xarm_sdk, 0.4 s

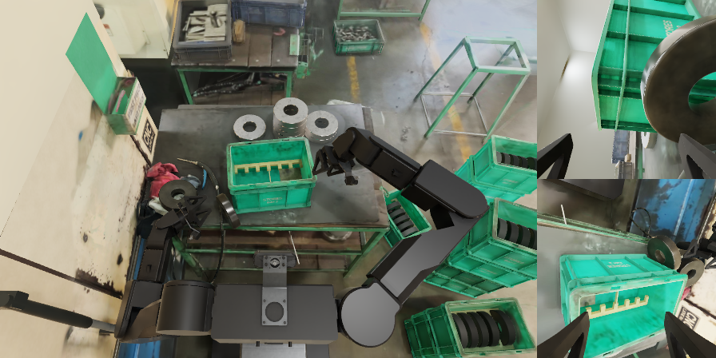R 435 -155 365, -13 48 -87, -25 83 49, 61. L 414 249 165, 58 -81 -3, -12 -5 -99, 85. Camera -116 11 1245, 51 1 -86, 1 -100 0
right.set_servo_cartesian([435.3, -155.2, 364.9, 150.4, 0.6, -163.5])
right.set_gripper_position(518)
left.set_servo_cartesian([413.5, 248.6, 165.0, -91.6, -7.4, -144.0])
left.set_gripper_position(720)

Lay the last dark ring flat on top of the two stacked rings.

right.set_servo_cartesian([435.3, -155.1, 364.8, 150.4, 0.6, -163.5])
right.set_gripper_position(514)
left.set_servo_cartesian([405.5, 241.3, 129.6, -91.0, -6.8, -145.1])
left.set_gripper_position(722)
